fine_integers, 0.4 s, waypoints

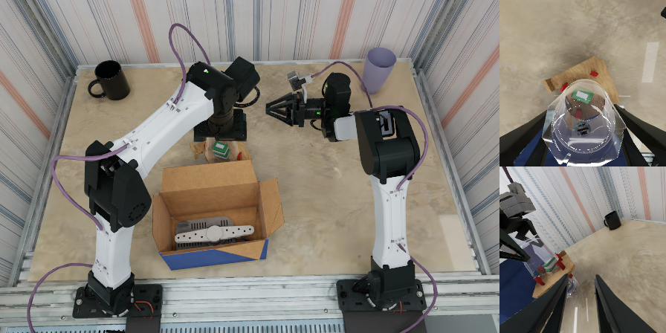R 465 -64 132, 4 100 -2, 86 -4 -50, 33. L 345 62 183, 24 5 -97, 1 -100 -5, 71. Camera -169 -2 936, 50 0 -87, -2 -100 -1
46454,-6375,13177,-14528,-7990,-8357,3338,34472,6191,18329,-30657,-93,-3727,7113

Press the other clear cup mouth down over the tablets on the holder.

46454,-6374,13169,-14527,-7991,-8357,3410,34618,6070,19668,-30633,-291,-5106,5038
